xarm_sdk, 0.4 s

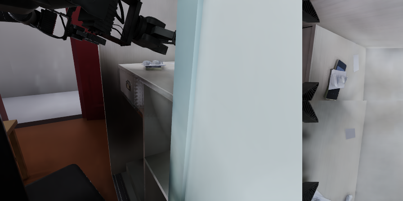R 311 -312 450, 91 -14 -38, -13 -99 5, 108. L 319 177 468, 91 -18 -36, -20 -98 0, 108. Camera -92 -615 483, 63 70 -34, 74 -67 0
right.set_servo_cartesian([310.6, -312.0, 450.2, 172.1, -67.5, -0.3])
right.set_gripper_position(850)
left.set_servo_cartesian([318.6, 176.7, 467.7, -179.8, -68.6, -11.6])
left.set_gripper_position(850)

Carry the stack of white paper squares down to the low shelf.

right.set_servo_cartesian([348.9, -389.6, 425.8, 165.1, -58.3, -11.4])
right.set_gripper_position(799)
left.set_servo_cartesian([374.4, 131.0, 455.8, -180.2, -65.9, -15.5])
left.set_gripper_position(774)
